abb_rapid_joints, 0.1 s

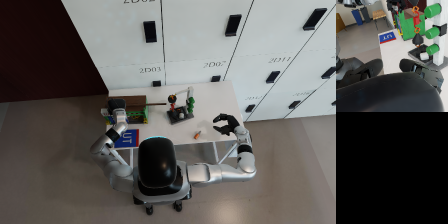R joints 2 -80 17 17 62 4 25, 269 -276 143, 11 97 -23, 96 -17 -23, 27, tips -15 68 127, -16 103 124, -50 44 58. L joints -53 47 -58 6 42 51 -33, 382 208 126, -2 16 -99, 100 -3 -2, 4, tips 6 79 119, 8 89 125, 46 41 54. Camera -126 -34 1085, 46 -1 -89, -7 -100 -2
T_ROB_R: MoveAbsJ [1.7,-80.2,17.3,17.2,62.3,3.8,25.2], vmax, fine, tool0;
T_ROB_R: g_MoveTo 26.8;
T_ROB_R: Set_thumb [-15.1,67.6,126.8];
T_ROB_R: Set_index [-15.6,102.5,124.4];
T_ROB_R: Set_middle [-50.2,44.1,58.4];
T_ROB_L: MoveAbsJ [-52.6,47.4,-58.1,5.7,42.1,51.1,-32.7], vmax, fine, tool0;
T_ROB_L: g_MoveTo 3.7;
T_ROB_L: Set_thumb [5.7,78.6,119.3];
T_ROB_L: Set_index [7.8,89.0,125.0];
T_ROB_L: Set_middle [46.0,40.6,54.3];

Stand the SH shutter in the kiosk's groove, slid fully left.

T_ROB_R: g_MoveTo 33.7;
T_ROB_R: Set_thumb [-15.1,67.8,126.7];
T_ROB_R: Set_index [-15.5,102.1,124.2];
T_ROB_L: MoveAbsJ [-52.6,47.7,-58.2,6.0,42.0,51.0,-33.0], vmax, fine, tool0;
T_ROB_L: g_MoveTo 0.0;
T_ROB_L: Set_index [7.9,89.4,125.2];
